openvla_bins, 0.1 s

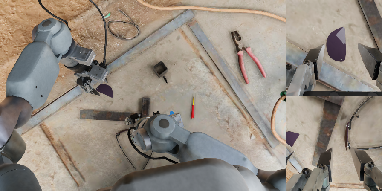R -50 101 1381, -33 3 94, 30 95 8, 29. L -135 -25 1440, 37 45 81, -42 86 -29, 51. Camera 1451, 0 -17 -99

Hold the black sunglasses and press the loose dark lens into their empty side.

128 128 128 128 128 128 71 128 128 128 128 128 128 126
